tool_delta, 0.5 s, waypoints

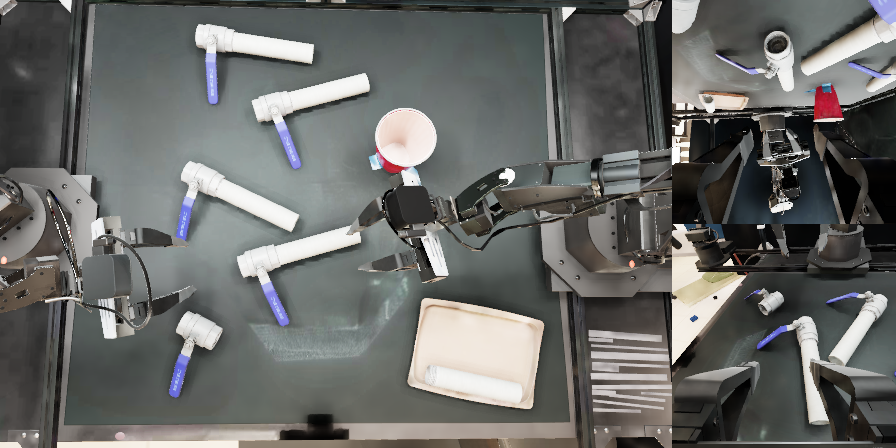R 60 724 75, -81 51 -29, -26 13 96, 47. L -185 710 48, 83 52 19, -18 -7 98, 54. Camera 863, 4 99 15, 100 -4 0

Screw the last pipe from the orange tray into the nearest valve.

R400327472476506524499 L561462478546511525501
